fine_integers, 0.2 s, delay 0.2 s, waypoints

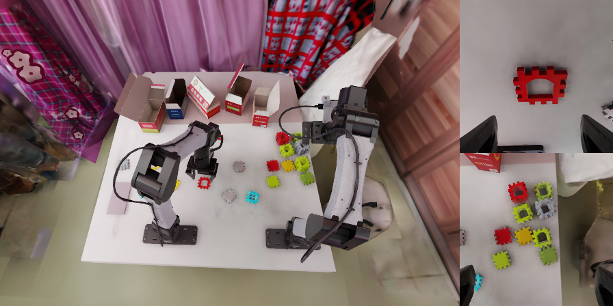R 278 -272 294, 44 1 -90, 2 -100 0, 98. L 215 122 53, -29 4 -96, -10 -100 -1, 69. Camera -140 3 944, 47 1 -88, 4 -100 0
27769,-27217,29368,-30559,-253,-7172,9820,21529,12198,5296,-30770,1436,4614,6930

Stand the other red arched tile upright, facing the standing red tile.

27763,-27211,29379,-30555,-252,-7174,9820,21812,12071,4021,-30976,1091,4568,6988
